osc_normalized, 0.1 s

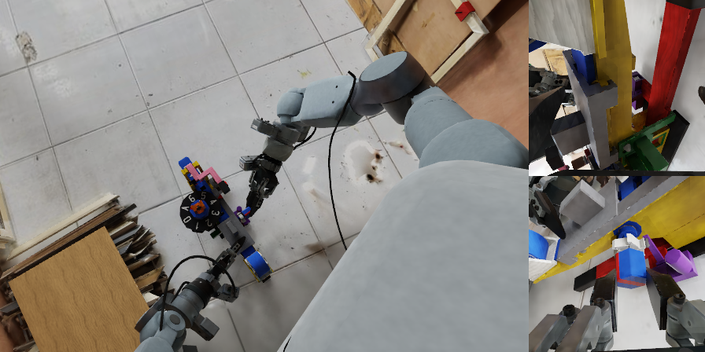R 322 -155 67, -15 86 -48, 73 -22 -64, 24. L 291 -65 56, 3 -89 -45, 14 45 -88, 101. Camera 124 44 1181, 19 -26 -95, -80 -60 0

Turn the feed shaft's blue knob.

[-0.002, 0.004, 0.000, 0.000, 0.000, 0.000, 1.00, 0.000, 0.000, 0.000, 0.000, 0.000, 0.000, -1.00]
